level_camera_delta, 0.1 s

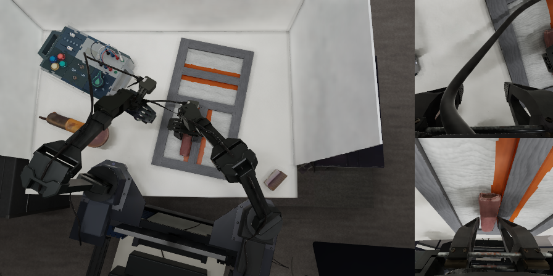R -85 1164 180, -8 94 -34, 98 1 -19, 38. L -252 1048 256, -1 100 -1, 84 0 -54, 56. Camera 1202, 0 99 16, 100 0 0

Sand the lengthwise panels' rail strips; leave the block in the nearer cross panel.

R511504527501501500462 L500500500500500500501
